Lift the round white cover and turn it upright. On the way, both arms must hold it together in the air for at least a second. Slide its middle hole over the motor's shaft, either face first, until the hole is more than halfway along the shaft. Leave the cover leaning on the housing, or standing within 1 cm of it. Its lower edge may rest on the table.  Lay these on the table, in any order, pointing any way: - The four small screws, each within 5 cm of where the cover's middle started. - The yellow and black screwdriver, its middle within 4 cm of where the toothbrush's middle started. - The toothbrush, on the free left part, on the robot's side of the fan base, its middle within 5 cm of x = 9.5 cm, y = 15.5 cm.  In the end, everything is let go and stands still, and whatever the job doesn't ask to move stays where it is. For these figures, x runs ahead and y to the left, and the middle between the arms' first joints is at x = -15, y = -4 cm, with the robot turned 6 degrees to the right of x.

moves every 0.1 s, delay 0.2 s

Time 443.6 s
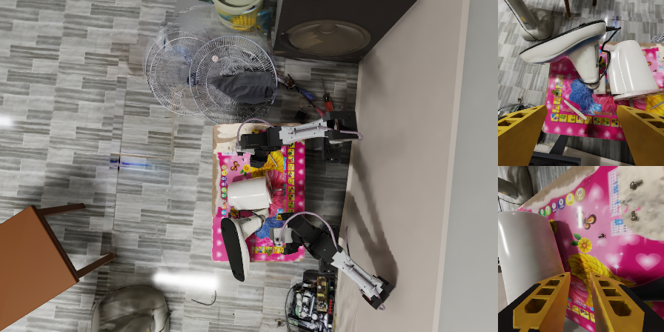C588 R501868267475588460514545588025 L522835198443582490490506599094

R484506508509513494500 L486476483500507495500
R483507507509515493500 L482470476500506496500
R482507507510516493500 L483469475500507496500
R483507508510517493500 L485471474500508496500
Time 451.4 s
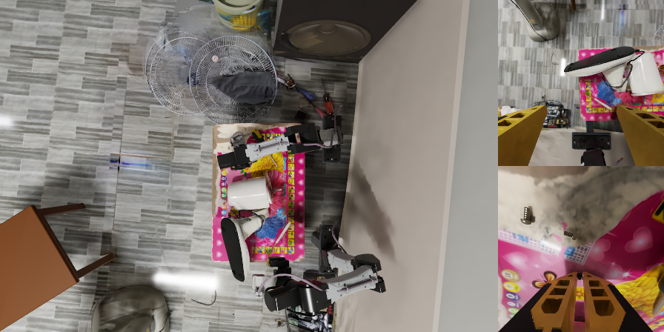C588 R491884270503600500593497536006 L512810165457590496501505600094

R499490501
R499490501
R501478502499496502500
R503467502499491502500
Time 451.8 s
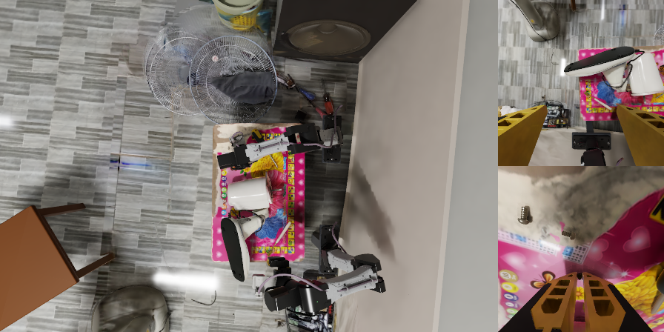C588 R491884270504600500593497536006 L512810165457590496501505600094

R507456501499483504500
R508451499498477506500
R512452497498473506500
R517458495498470504500
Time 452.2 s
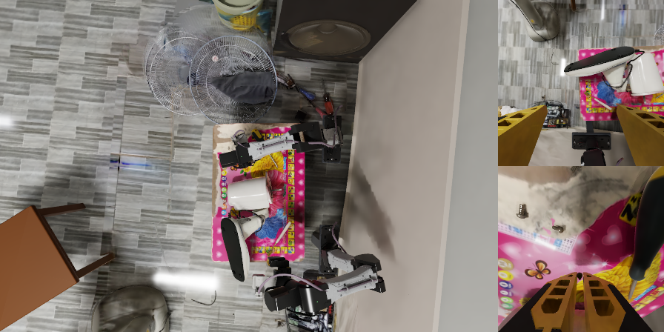C588 R496877272507600501590493543006 L512810165457590496501505600094

R522466493499469503500
R525472491499469502500
R528476487500468501500
R528477486500468501500
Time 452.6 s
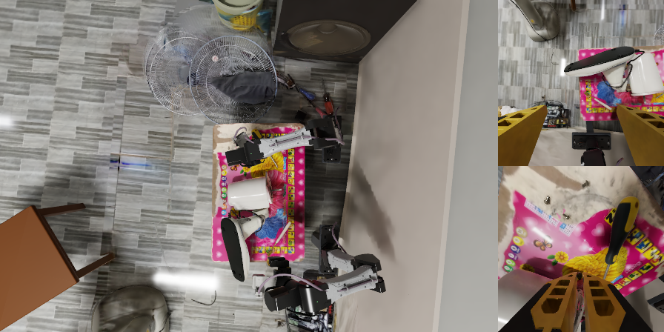C588 R501863272503600501577497564006 L512810165457590496501505600094

R528480484500469501500
R528482484500469501500
R528485484500469501500
R528487483500469500500
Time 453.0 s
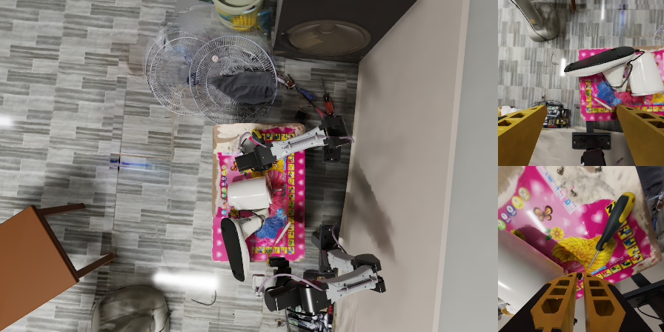C588 R509857269502600501558498581006 L512810165457590496501505600094

R527489482500470500500
R527491481500470501500
R527493480499470501500
R527494480500470500500
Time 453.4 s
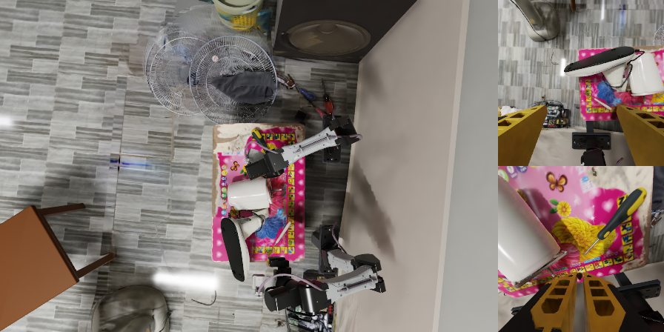C588 R518852263502600502529498596006 L512810165457590496501505600094

R526496480500470500500
R526499479500471500500
R526501479500471500500
R526501478500471500500
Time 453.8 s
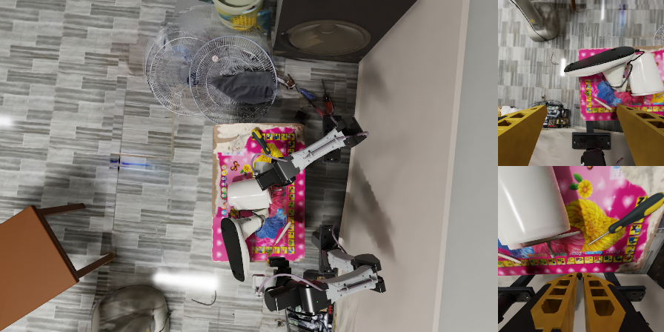C588 R526850257501600502501498600006 L512810165457590496501505600094

R525504478500471500500
R524506477500471500500
R522509477499471500500
R519511474499471501500
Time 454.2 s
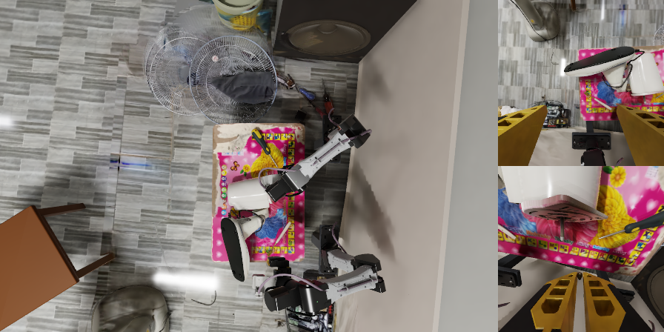C588 R535851250501600503473497596006 L512810165457590496501505600094

R517515474499471501500
R515519473500471500500
R513525475501471499500
R511531475502471499500
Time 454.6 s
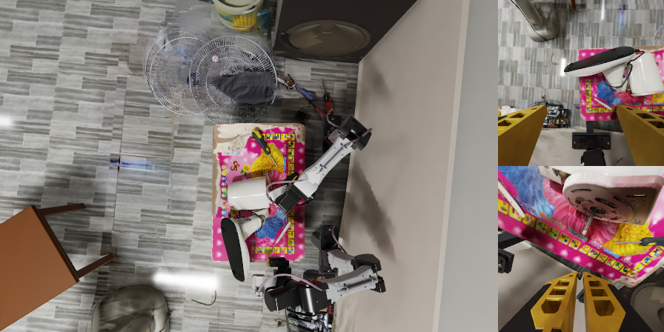C588 R540853241499600501447498585006 L512810165457590496501505600094

R509535476502470498500
R508536477502470498500
R506539478503470498500
R506539481503472498500
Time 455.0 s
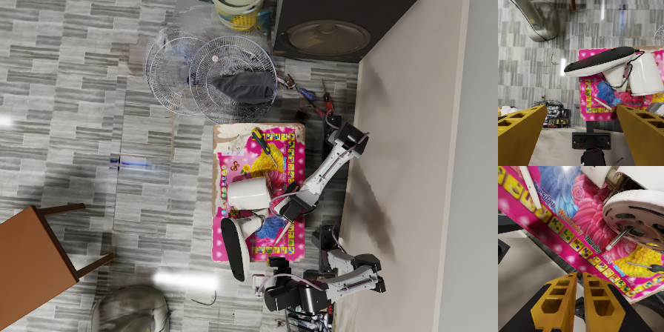C588 R542861233497600500426498568006 L512810165457590496501505600094

R505532487503478498500
R505529492502481499500
R504526493501484499500
R505526495502485499500
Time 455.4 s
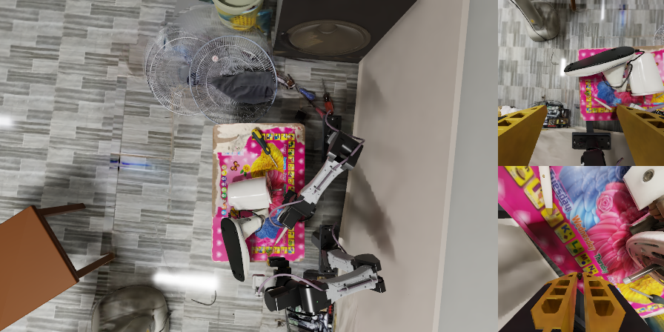C588 R542871227497600501413497549006 L512810165457590496501505600094

R505523498503488498500
R506520499502491498500
R505518499502493499500
R506518500502495499500
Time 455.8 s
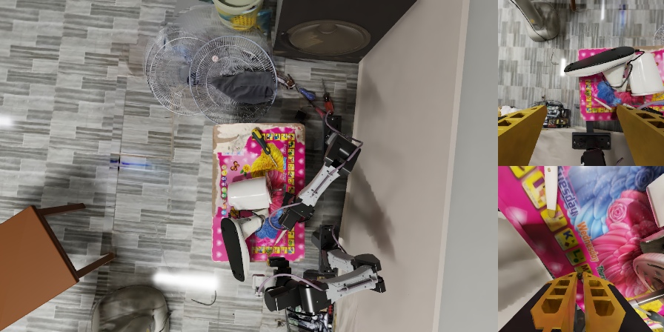C588 R542876225497600500408497540006 L512810165457590496501505600094

R506519500502495498500
R506517501502496498500
R506516501502496498500
R506515501502497498500
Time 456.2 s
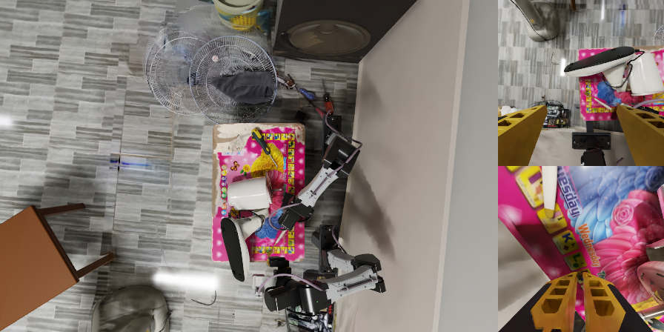C588 R541879225497600500408497538006 L512810165457590496501505600094

R505514500502497498500
R505512500502497498500
R505510500501497499500
R505509500501497499500
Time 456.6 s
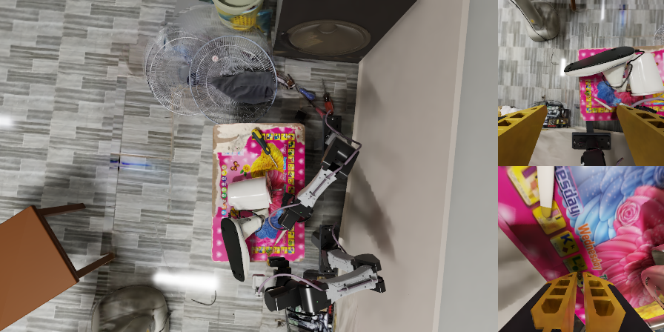C588 R542881225497600501407497538006 L512810165457590496501505600094

R505509500501497499500
R505508500501497499500
R505508500501497499510
R504505501501498499510
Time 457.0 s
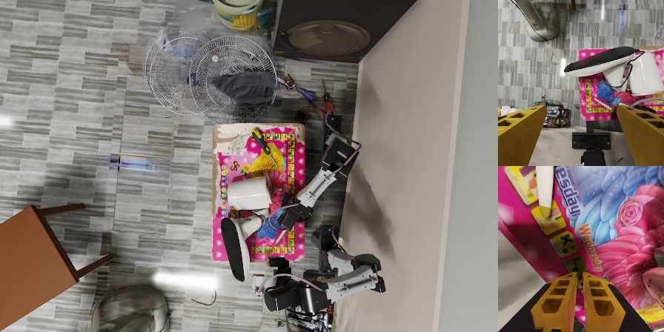C588 R542882225497600501407497537006 L512810165457590496501505600094

R502503500500498499506
hold
hold
hold
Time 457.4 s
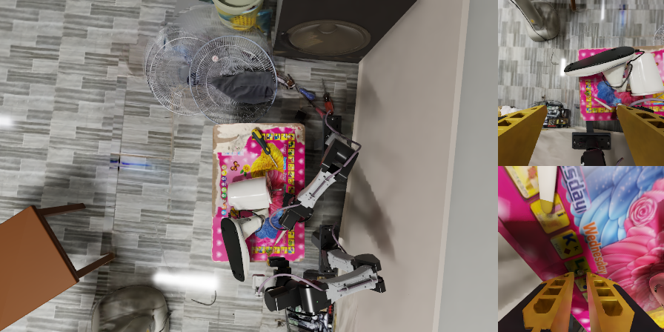C588 R543883225498600502406497535015 L512810165457590496501505600094

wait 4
R500497500
R500495500
R500480503500503500500
R501466506500504500500
R497447512498509501510
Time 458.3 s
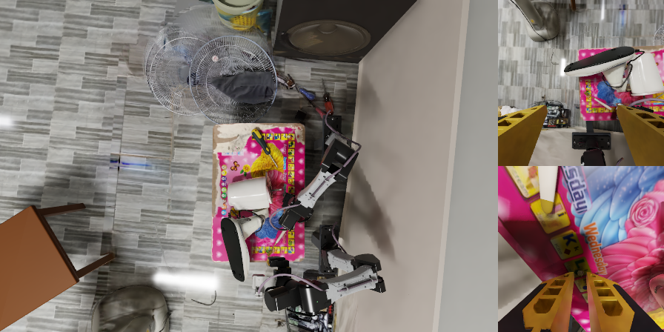C588 R543883225498600503406497534015 L512810165457590496501505600094

R489429512493514505510
R480425521491519507505
R476429529492522507500
R474446532494521505500
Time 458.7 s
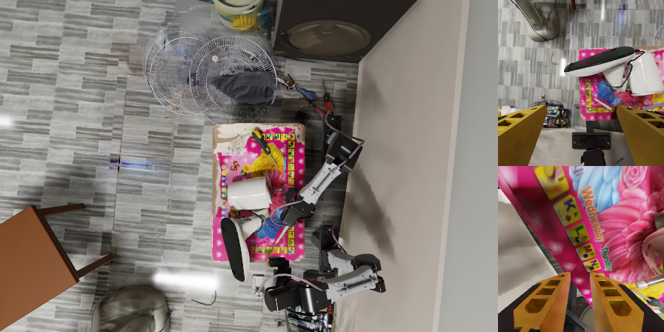C588 R545872233502600508408498540025 L512810165457590496501505600094

R473458529495518505500
R474465528495516505500
R481472519496511504500
R478474520496511505500
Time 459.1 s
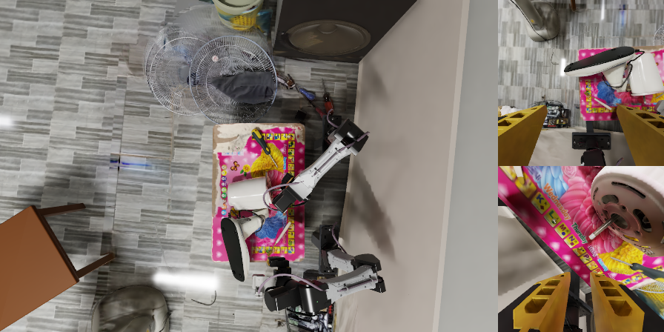C588 R538858245502600506419498559025 L512810165457590496501505600094

R474477523496512505500
R470477530496514505500
R477478521496509505500
R476482521497509505500
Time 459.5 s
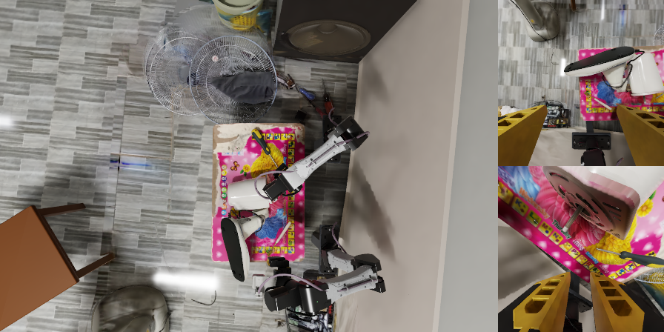C588 R531855254502600506428498570025 L512810165457590496501505600094

R473485523497510505500
R468487529498513504500
R475490521498509503500
R475495520499509502500
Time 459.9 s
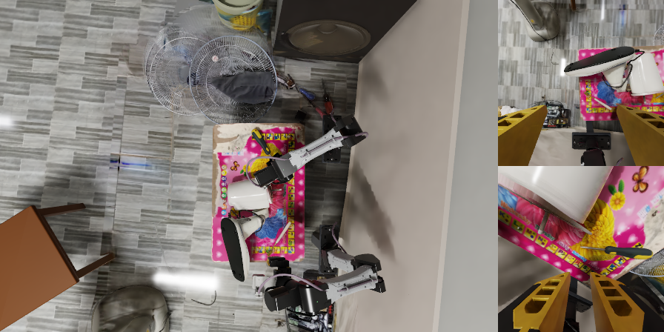C588 R524853262501600504438498578025 L512810165457590496501505600094

R472498522499510502500
R465499526499513503500
R471497519499510504500
R469499517499509504500
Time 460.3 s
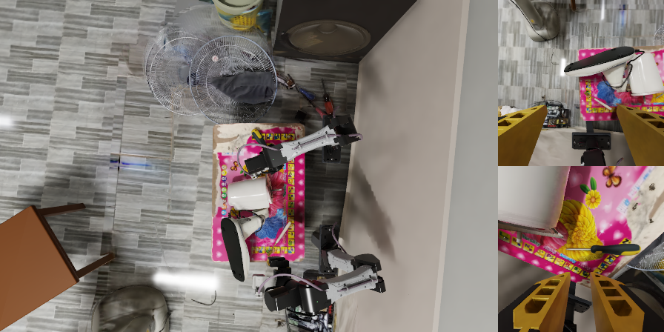C588 R517855270503600504448498585025 L512810165457590496501505600094

R466502518499510504500
R459506522499513504500
R470503517500510503500
R469504513500510503500
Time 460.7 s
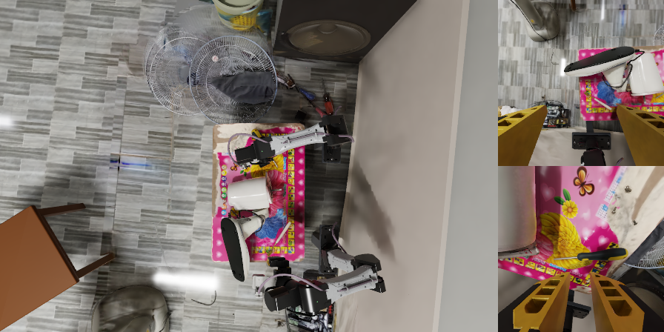C588 R508858277503600504457498590025 L512810165457590496501505600094

R465507512499511504500
R460513514500514504500
R470509512500512503500
R473507508500510503500
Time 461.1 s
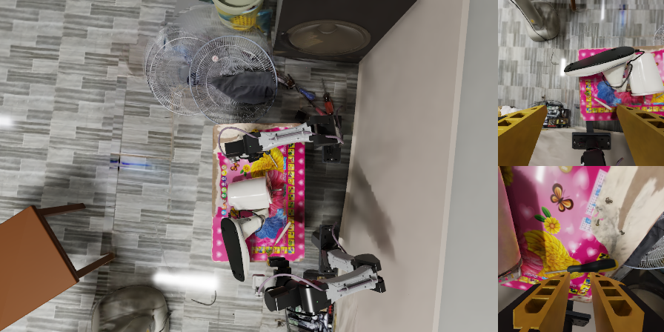C588 R499864281503600503466498594025 L512810165457590496501505600094

R474505505500509504500
R473506505500509505500
R478506505500509504500
R480503505500508503500
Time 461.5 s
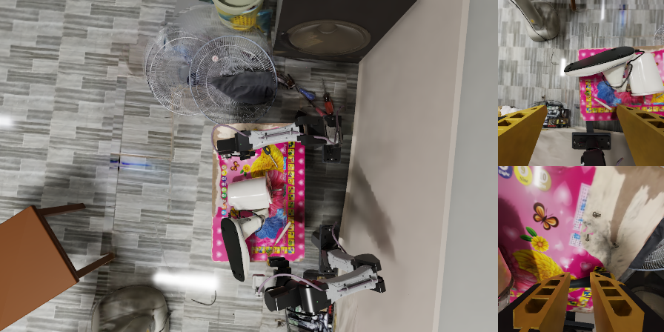C588 R492870282504600503473498596025 L512810165457590496501505600094

R483498504500507504500
R484498504500506504500
R486498504500506504500
R486500504500505503500
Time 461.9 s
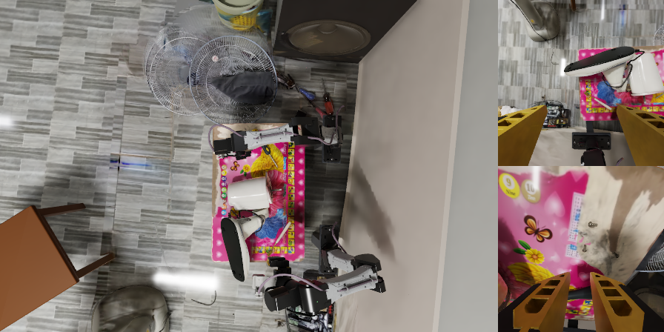C588 R489873283504600503477498597025 L512810165457590496501505600094

R486501504500505503500
R486500503500505503500
R486498503500505504500
R487495503500505504500
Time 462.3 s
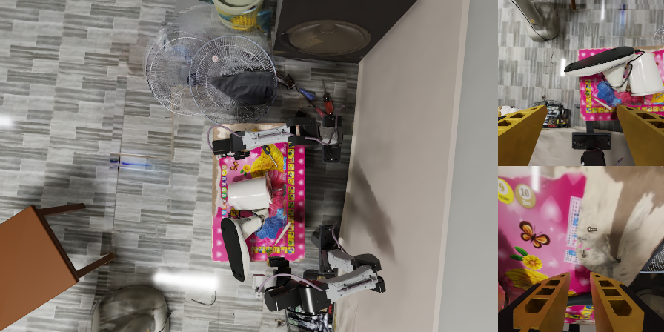C588 R488876283504600503479498598025 L512810165457590496501505600094

R489494504500504504500
R490493504500504503500
R490493504500504503500
R490493504500504503500
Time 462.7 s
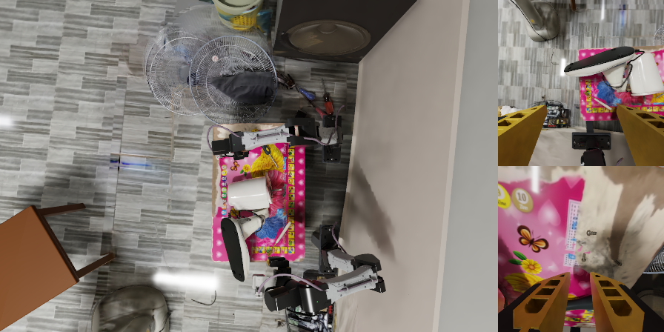C588 R487877282503600503480498598025 L512810165457590496501505600094

R491493504500503503500
R493494503500503502500
R496496502
R498498500
hold
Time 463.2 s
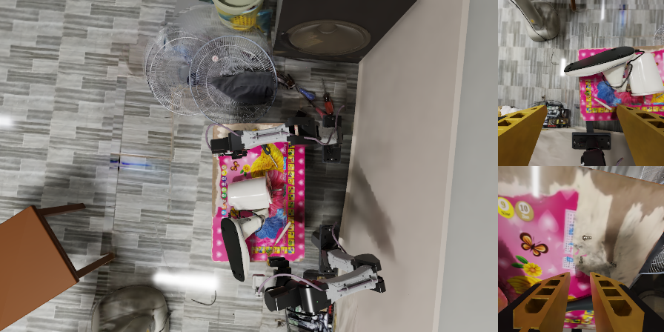C588 R485876283501600503483497599025 L512810165457590496501505600094

R502501500
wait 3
R502508500500503500500
R503515500500505500500
R505517501500506499500
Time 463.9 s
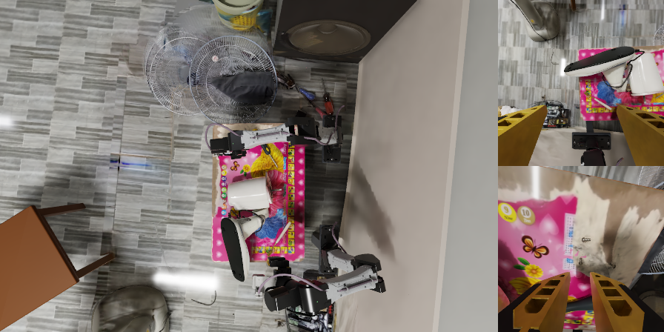C588 R484875283500600503484497599025 L512810165457590496501505600094

R509520501500504497500
R508520501500503497500
R507519501
R507516501
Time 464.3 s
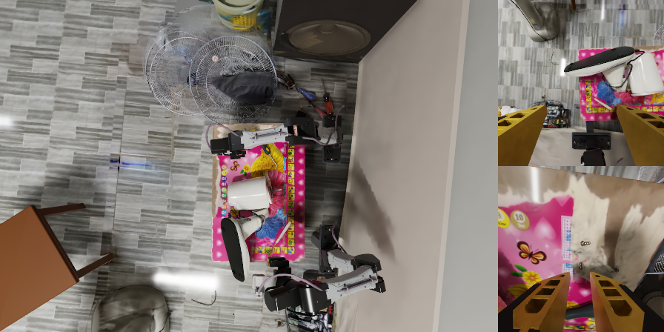C588 R484878283499600503489497599025 L512810165457590496501505600094

R508515501
R508515501
R508516501
R509514501500501497500
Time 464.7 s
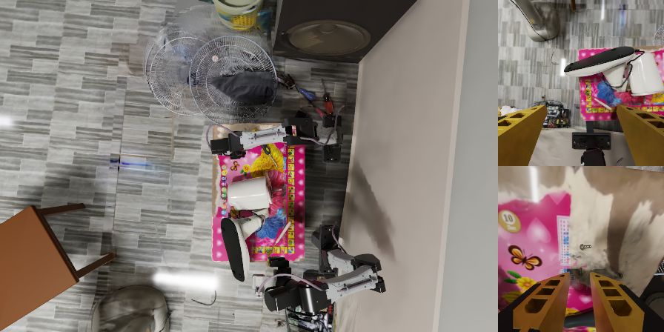C588 R484881283500600503490497599025 L512810165457590496501505600094

R508511501500501497500
R507508501
R507507501
R507507501
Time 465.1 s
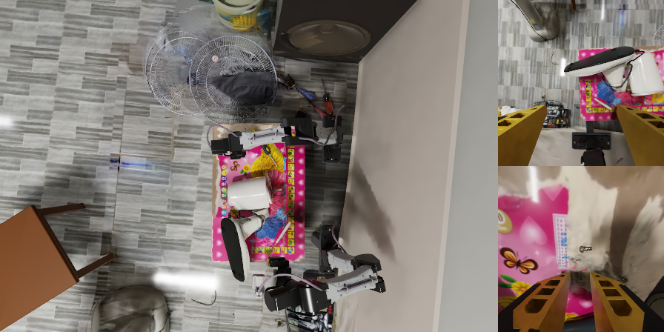C588 R484884283500600503490497599025 L512810165457590496501505600094

R506506501
R505504501
R504504500
R504504500
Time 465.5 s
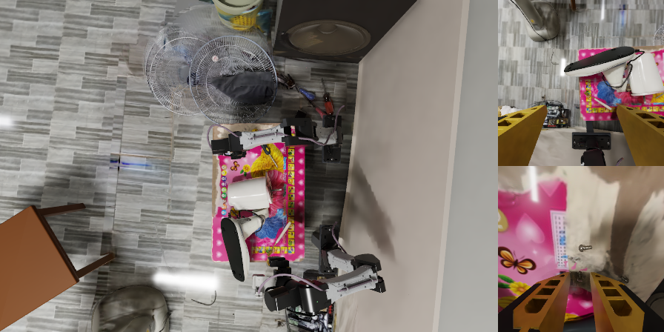C588 R485884283501600502491498600025 L512810165457590496501505600094

R504504500500500499481
R504504500500500499481
R505504500500500498492
R505504500
R505504500
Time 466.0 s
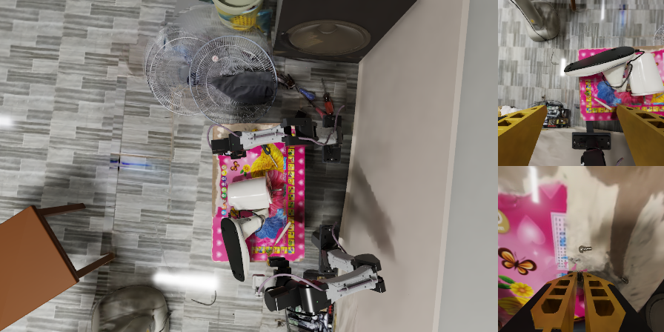C588 R484884283500600502491498600006 L512810165457590496501505600094

R505504501
R505504500
R505503500
R505503500
R505504501
R505503500
R505504500
R505504500
R505504500
R505504501
R505504500
R505504500
R505503500
R505503500
R505496500
R505489501
R503490500
R499490500
R495490500
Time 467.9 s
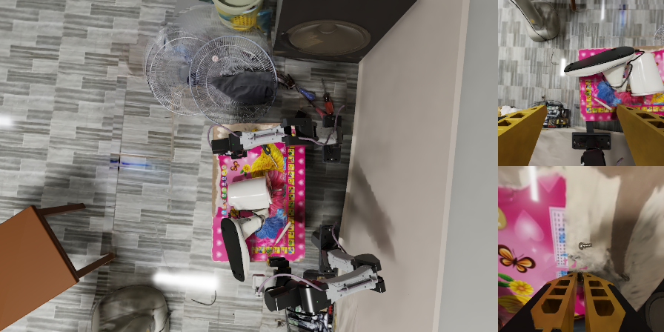C588 R486884283503600502491498600006 L512810165457590496501505600094

R495490499500499503500
R495490499500499503500
R496490500
R499477500500498503500
R503464500500497503500
R515451497500494505500
R522441494499491508500
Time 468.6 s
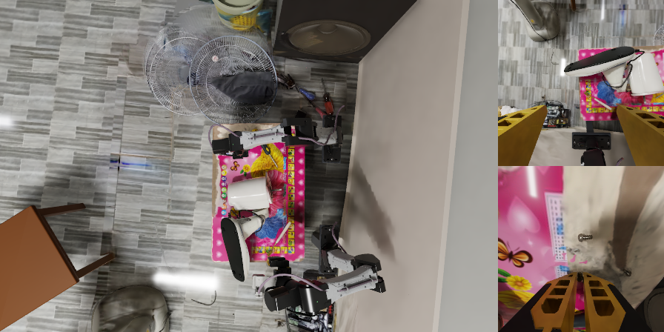C588 R488883284507600503491498600006 L512810165457590496501505600094

R529447489499489507500
R531459484499488505500
R532471480500488503500
R533476477500488503500
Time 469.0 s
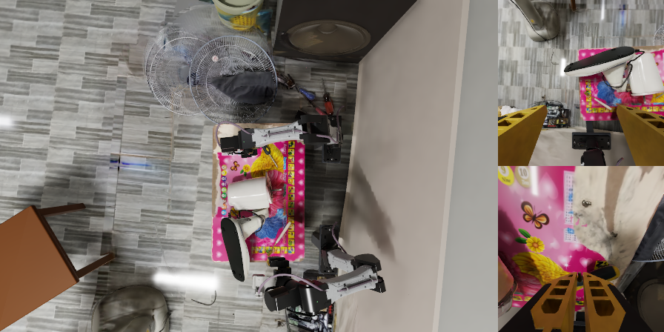C588 R497868283503600503486498599006 L512810165457590496501505600094

R531476475499488503500
R531476474499489504500
R530478473499489504500
R531480471499489503500
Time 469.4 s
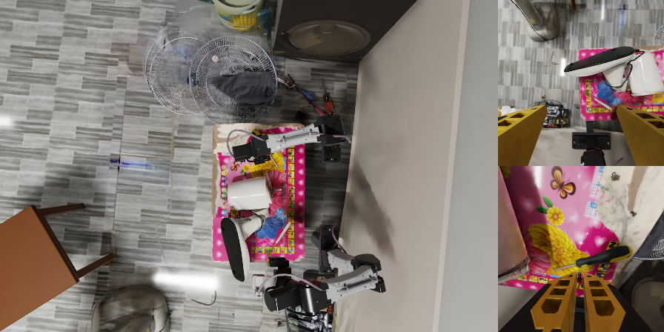C588 R509862277503600503475498597006 L512810165457590496501505600094

R530481471499490503500
R530484470499491503500
R530486469499492503500
R530487468499492502500
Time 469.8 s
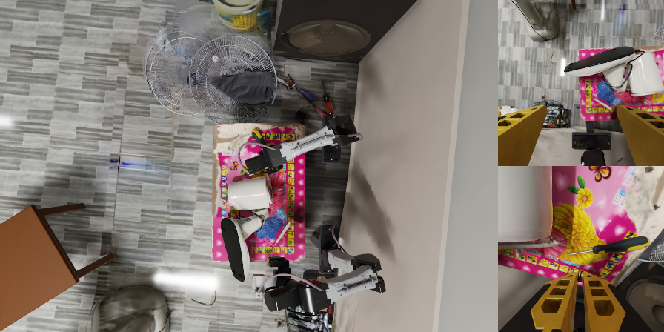C588 R519857268502600503462498592006 L512810165457590496501505600094

R530490468499492502500
R530493467499493502500
R530495468498493502500
R529500468498494502500
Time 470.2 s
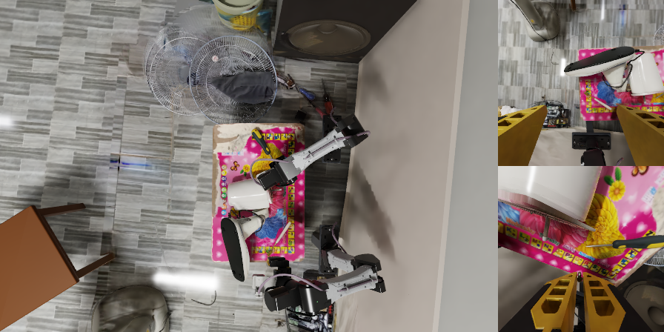C588 R529855257501600503451498587006 L512810165457590496501505600094

R528504468498494502500
R527506467498494502500
R522512466498494502500
R519519467498494501500
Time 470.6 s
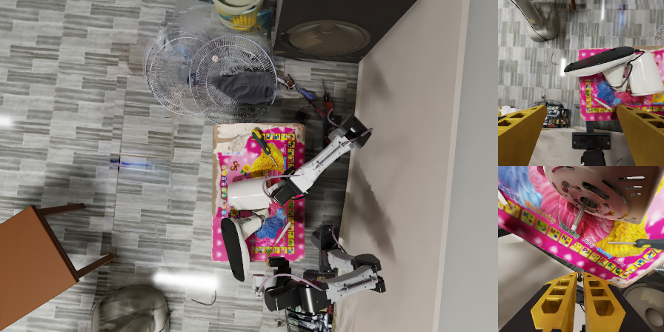C588 R539856248502600504444497583006 L512810165457590496501505600094

R518525469499494500500
R516532473501494499500
R514534475501495500500
R511534479501495500500
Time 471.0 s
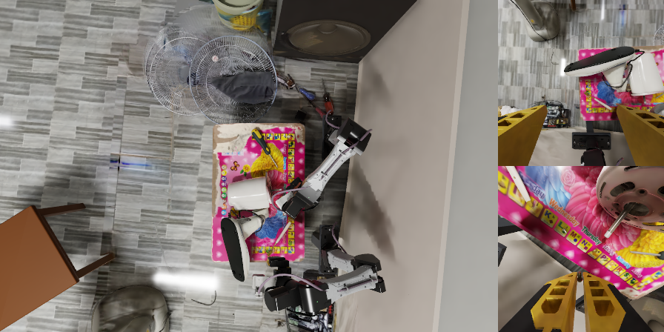C588 R546862236499600502436498577006 L512810165457590496501505600094

R508523487501497499500
R505520491500497500500
R503519491
R504521492500497500500
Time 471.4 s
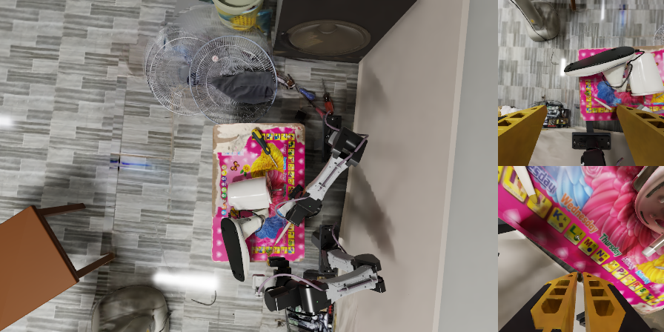C588 R549872231500600503432498574006 L512810165457590496501505600094

R504520494501497499500
R504514495501497500500
R503511496
R503510496
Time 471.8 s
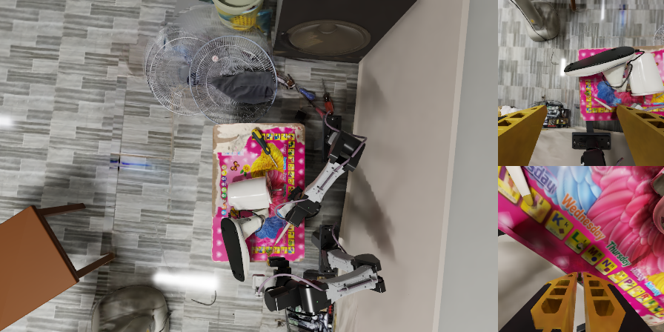C588 R549877229500600502432498573006 L512810165457590496501505600094

R502512497
R502512497
R503512497
R502511497
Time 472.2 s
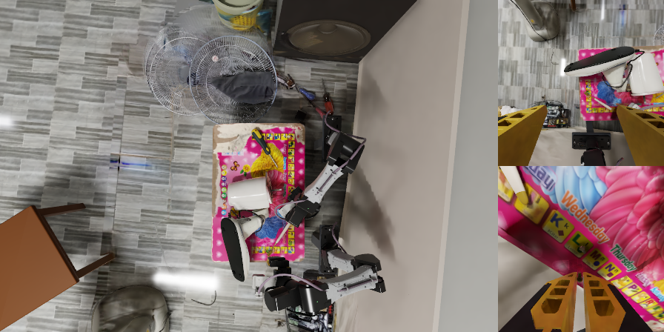C588 R549880229499600502431498573006 L512810165457590496501505600094

R502508497
R502505497
R502504497
R502503497
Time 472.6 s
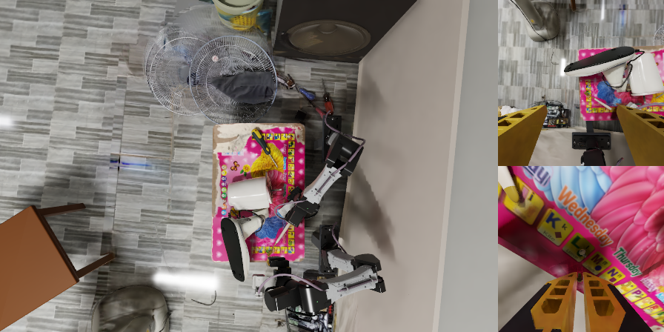C588 R549882229500600503431498572006 L512810165457590496501505600094

R502503497
R502503497
R502503498500498500510
R501502499500499500510
R500501500500499500506
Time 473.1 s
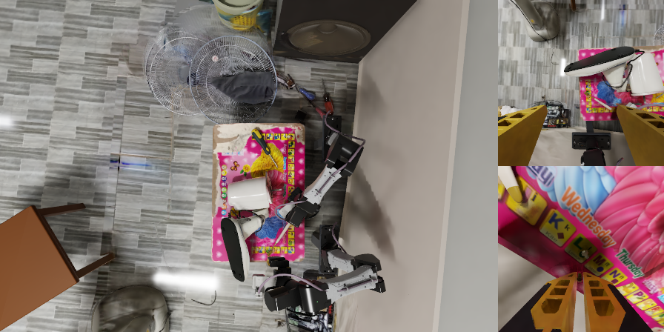C588 R549883228499600502431498572008 L512810165457590496501505600094

hold
hold
hold
hold
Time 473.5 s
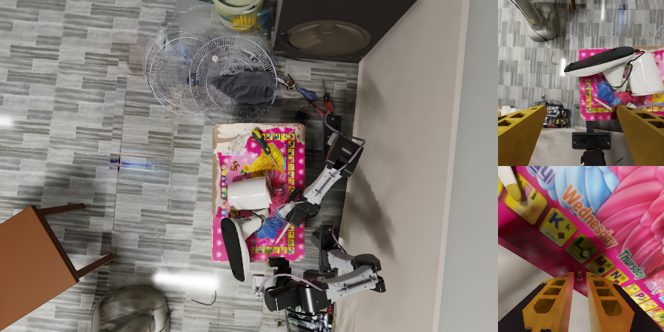C588 R549883228500600502430498572015 L512810165457590496501505600094

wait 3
R500498500
R500495500
R500483502500499500500
R500471505500498500500
R495453512498494501500
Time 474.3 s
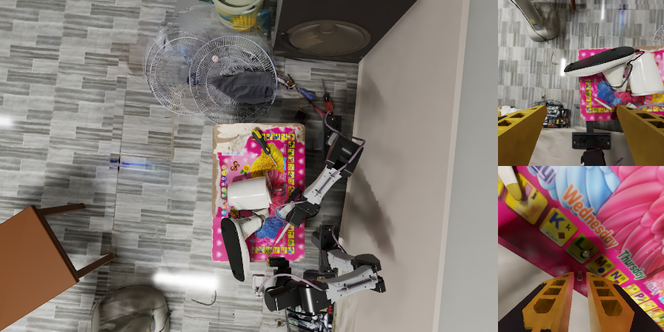C588 R550883229500600503430498571015 L512810165457590496501505600094

R488437513493491504500
R478431519491488505510
R473434526492486505510
R470448528493485504505
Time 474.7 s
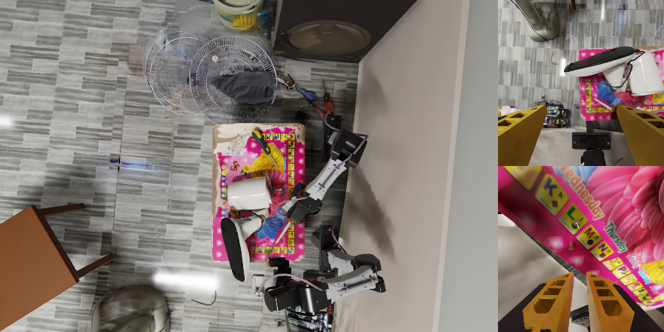C588 R551873236503600508425497566018 L512810165457590496501505600094

R469458526494484504500
R470464525495484504500
R478472515495487504500
R475475514495487505500
